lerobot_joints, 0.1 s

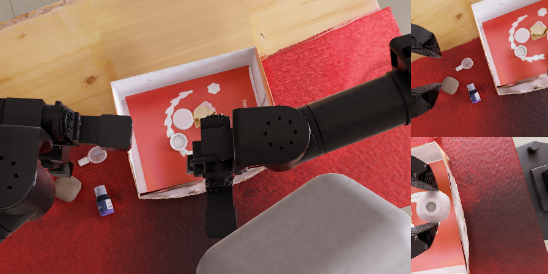R joints -60 -28 97 -115 37 17 84, 282 -4 94, 2 -1 -100, 27 96 -1, 50. L joints -58 61 -75 -126 -22 43 -86, 379 229 182, 0 1 -100, -93 38 0, 42. Camera 152 61 1158, 18 -6 -98, -32 -95 0
{"right_j1.pos": -60.0, "right_j2.pos": -27.7, "right_j3.pos": 96.5, "right_j4.pos": -115.0, "right_j5.pos": 36.9, "right_j6.pos": 17.0, "right_j7.pos": 84.4, "right_grip.pos": 54, "left_j1.pos": -57.6, "left_j2.pos": 60.9, "left_j3.pos": -75.2, "left_j4.pos": -125.8, "left_j5.pos": -22.3, "left_j6.pos": 43.1, "left_j7.pos": -85.5, "left_grip.pos": 45}

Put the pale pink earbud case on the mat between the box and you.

{"right_j1.pos": -51.9, "right_j2.pos": -25.0, "right_j3.pos": 100.6, "right_j4.pos": -122.2, "right_j5.pos": 46.9, "right_j6.pos": 34.2, "right_j7.pos": 88.5, "right_grip.pos": 21, "left_j1.pos": -57.6, "left_j2.pos": 60.9, "left_j3.pos": -75.2, "left_j4.pos": -125.8, "left_j5.pos": -22.3, "left_j6.pos": 43.1, "left_j7.pos": -85.5, "left_grip.pos": 45}
